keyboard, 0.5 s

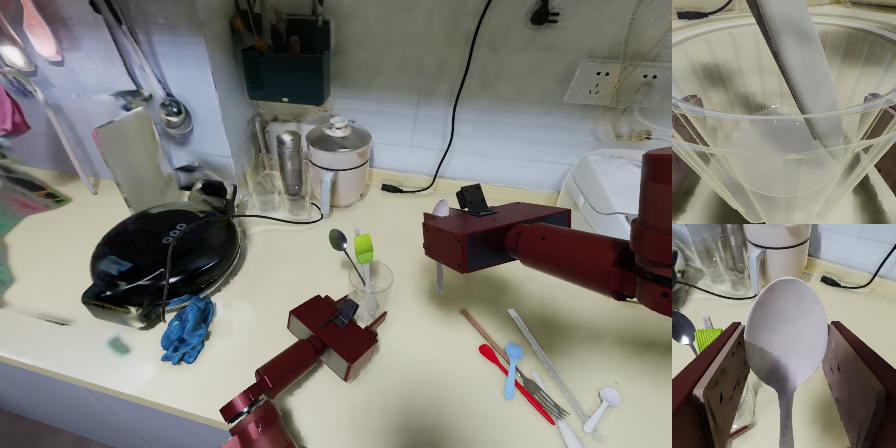R 156 295 369, -27 46 85, 95 0 30, 31. L 58 526 380, 65 26 71, 74 1 -68, 66. Base. Camera 550, 0 64 77, 100 0 0

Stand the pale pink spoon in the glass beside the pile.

R> a97 r12 w12 i13 q1 j4 x31 L> x15
